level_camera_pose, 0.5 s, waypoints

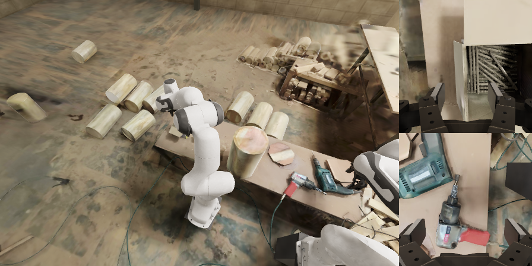R 748 882 326, -2 100 -1, -40 -2 -91, 85. L -194 1029 885, -1 100 1, 89 2 -45, 48. Camera 1181, -1 82 58, 100 1 0
R687720331498600499460498409085 L451757471499600501589502455048

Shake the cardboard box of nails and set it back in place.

L450758472501600500591499458048
